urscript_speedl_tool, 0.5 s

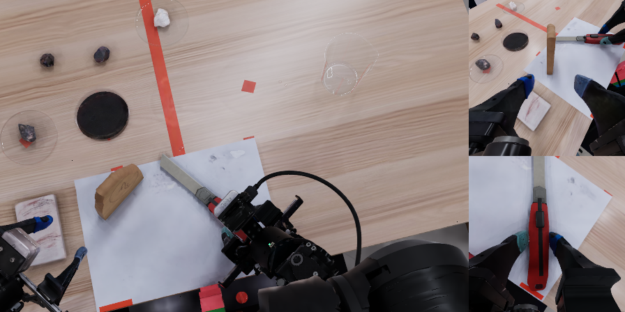R 1 899 128, -45 78 43, 67 -2 74, 30. L -236 822 98, 56 50 66, 76 0 -65, 59. Camera 912, 0 97 25, 100 0 0

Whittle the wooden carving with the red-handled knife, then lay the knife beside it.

speedl(in_tool([0.003, 0.001, 0.000, 0.00, 0.02, 0.00]), a=5) # right
rq_move(107) # right
speedl(in_tool([0.000, 0.000, 0.000, 0.00, 0.00, 0.00]), a=5) # left
rq_move(93) # left
